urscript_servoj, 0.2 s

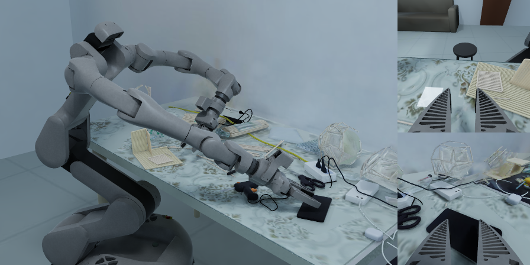R joints 34 -33 -116 -55 101 -3 4, 855 -152 39, 78 36 -51, 42 -91 0, 63. L joints 0 76 63 -117 -38 5 -75, 320 79 71, -32 -69 -65, -91 42 0, 56. Camera 970 -1610 792, -32 88 -34, 94 34 0
servoj([0.5915, -0.5750, -2.0327, -0.9616, 1.7688, -0.0607, 0.0709]) # right
rq_move(122) # right
servoj([-0.0066, 1.3295, 1.0928, -2.0336, -0.6585, 0.0848, -1.3099]) # left
rq_move(137) # left

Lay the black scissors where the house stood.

rq_move(121) # right
servoj([-0.0183, 1.3172, 1.0824, -1.9881, -0.6794, 0.1319, -1.2718]) # left
rq_move(134) # left
